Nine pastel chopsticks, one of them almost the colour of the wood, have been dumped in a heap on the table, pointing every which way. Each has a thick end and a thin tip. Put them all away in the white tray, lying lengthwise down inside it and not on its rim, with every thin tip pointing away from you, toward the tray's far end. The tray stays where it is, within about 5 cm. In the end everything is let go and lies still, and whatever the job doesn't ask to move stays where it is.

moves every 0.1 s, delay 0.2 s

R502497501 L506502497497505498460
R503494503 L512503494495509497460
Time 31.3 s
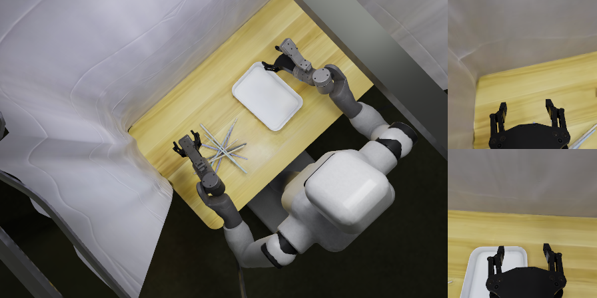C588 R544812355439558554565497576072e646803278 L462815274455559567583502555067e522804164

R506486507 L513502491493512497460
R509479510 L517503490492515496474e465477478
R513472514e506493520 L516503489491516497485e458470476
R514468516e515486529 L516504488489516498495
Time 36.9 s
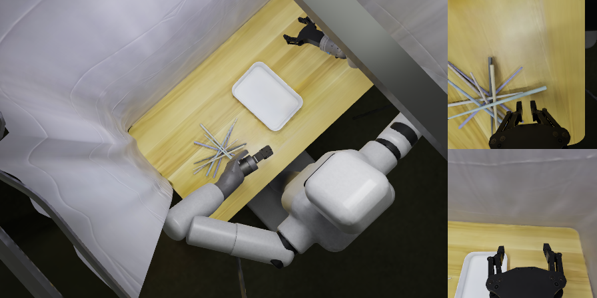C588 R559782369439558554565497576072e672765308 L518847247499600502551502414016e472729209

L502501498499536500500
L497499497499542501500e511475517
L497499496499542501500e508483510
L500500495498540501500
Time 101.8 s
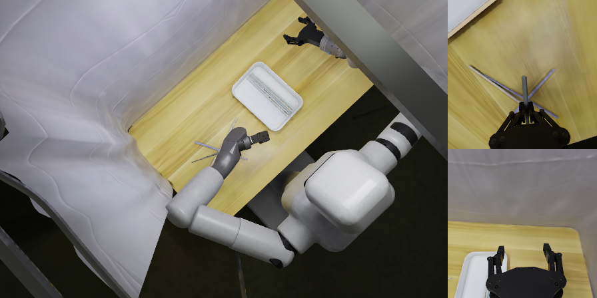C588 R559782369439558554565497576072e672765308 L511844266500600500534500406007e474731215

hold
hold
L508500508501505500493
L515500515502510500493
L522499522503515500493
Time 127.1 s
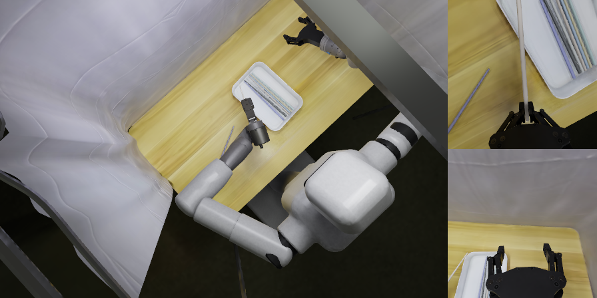C588 R559782369439558554565497576072e672765308 L536843286506599514592489538007e481760221

L529500516499488497493
L527500516499488497493
L527500520498486497493
L525500517498489497493
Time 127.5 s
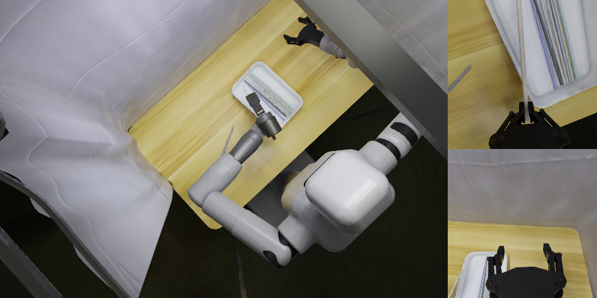C588 R559782369439558554565497576072e672765308 L545843292507599514584487553007e488769225

L525503516498488497493
L526505519498486498493
L524504516498489498493
L514515509499494499493
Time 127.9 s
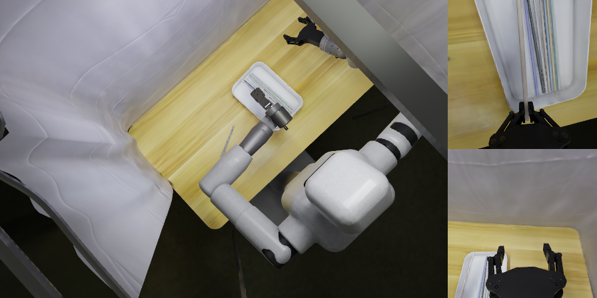C588 R559782369439558554565497576072e672765308 L557844301508599512571485569007e497774232

L505524504500496499493
L503527501e514521494
L503521501499498500493e514520494
L506514499
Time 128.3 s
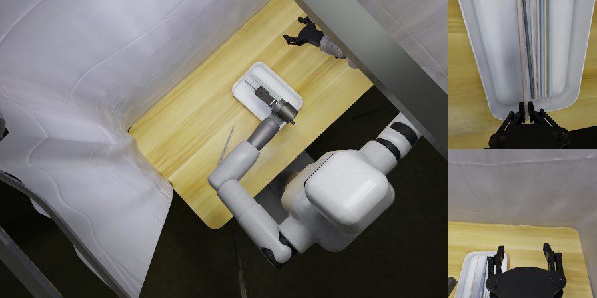C588 R559782369439558554565497576072e672765308 L559852303508599513568485572007e503778234

L502510500
L500510500
L500511499
L501509500e507509496
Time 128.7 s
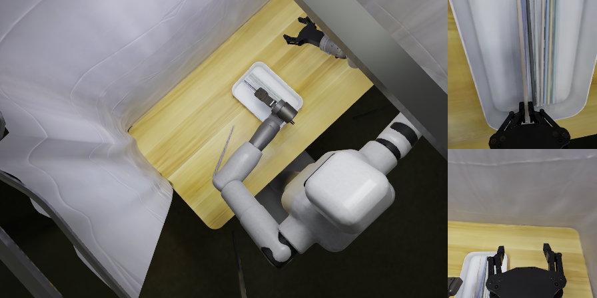C588 R559782369439558554565497576072e672765308 L560857303509599512567485573007e506783233

L500508500e507510495
L502508499
L501508499
L501505500
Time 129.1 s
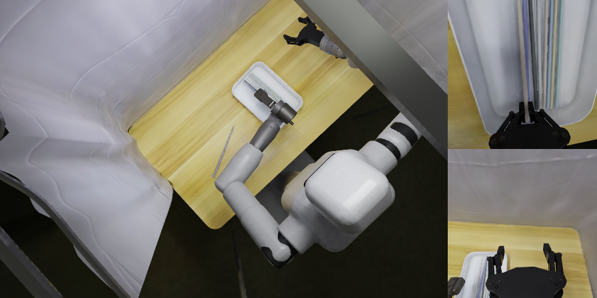C588 R559782369439558554565497576072e672765308 L560859303509599512567485573007e507784232

L500503500500500500514
L500501500500500500509
L500501500500500500507
hold
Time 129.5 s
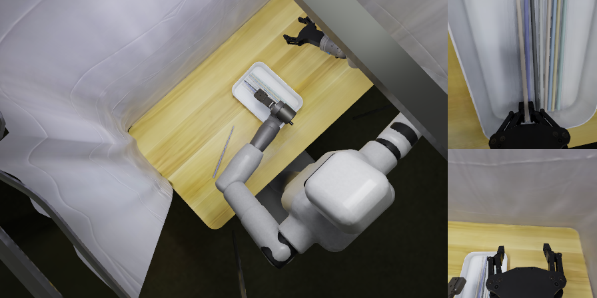C588 R559782369439558554565497576072e672765308 L560861303509599512567485573016e508785231

hold
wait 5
L500484500500503500500
L500468500500505500500
L495458499501511500500
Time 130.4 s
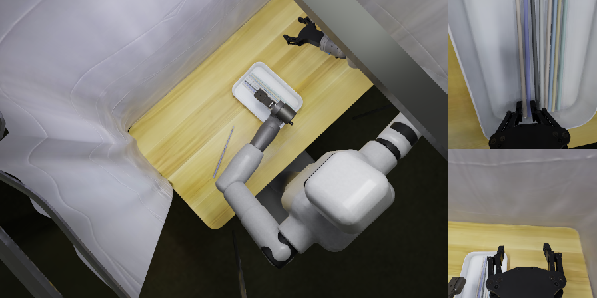C588 R559782369439558554565497576072e672765308 L560857302509599511569486571016e506782232

L490458494500516500500
L478473488500516501500
L469488483501515502500
L473498479500512501500
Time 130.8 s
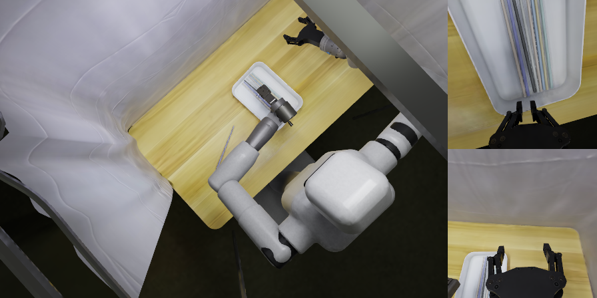C588 R559782369439558554565497576072e672765308 L557845300512599509581485557016e499777232

L476499479500511501500
L474501478500512501500
L471502477500512501500
L471502477500512501500
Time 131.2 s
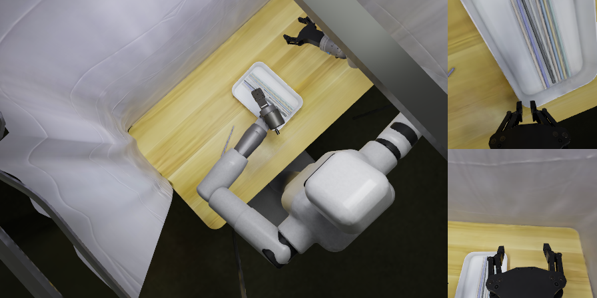C588 R559782369439558554565497576072e672765308 L545845290512599507591486540016e489774223

L471501477500512501500
L471502477499512501500e479479482
L471502477499512502500e480475485
L468501477500512504500
